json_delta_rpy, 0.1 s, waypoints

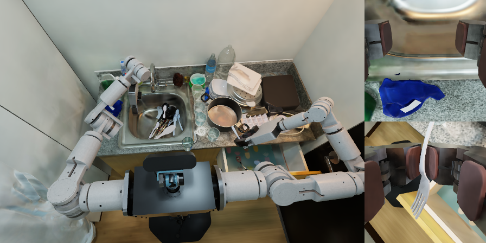R 277 -368 515, 11 48 -87, 63 -71 -32, 18. L 616 249 414, 2 14 -99, -100 7 -1, 91. Camera -114 -25 1571, 46 -3 -89, -7 -100 0

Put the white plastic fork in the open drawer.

{"right": {"position": {"x": -52.8, "y": -71.9, "z": -23.8}, "rotation": {"roll": 1.0, "pitch": 0.0, "yaw": 2.5}, "grip": 0.17}, "left": {"position": {"x": 4.5, "y": 2.3, "z": 9.3}, "rotation": {"roll": 3.3, "pitch": -0.1, "yaw": -16.2}, "grip": 0.91}}
